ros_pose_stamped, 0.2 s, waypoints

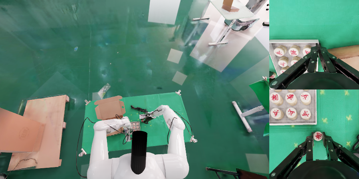R 417 -92 16, 2 42 -91, 100 -1 2, 24. L 300 74 19, -3 1 -100, 0 100 1, 2. Camera 55 0 1442, 48 -2 -88, -7 -100 -2
right_pose: {position: {x: 0.4173, y: -0.0916, z: 0.0161}, orientation: {x: -0.692, y: -0.689, z: -0.158, w: 0.146}}
right_gripper: {position: 0.0239}
left_pose: {position: {x: 0.2996, y: 0.0743, z: 0.0186}, orientation: {x: -0.001, y: -1.000, z: -0.003, w: 0.016}}
left_gripper: {position: 0.0017}

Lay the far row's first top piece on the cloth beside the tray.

right_pose: {position: {x: 0.4178, y: -0.0913, z: 0.0161}, orientation: {x: -0.691, y: -0.690, z: -0.159, w: 0.145}}
right_gripper: {position: 0.0389}
left_pose: {position: {x: 0.2996, y: 0.0743, z: 0.0186}, orientation: {x: -0.001, y: -1.000, z: -0.003, w: 0.015}}
left_gripper: {position: 0.0000}
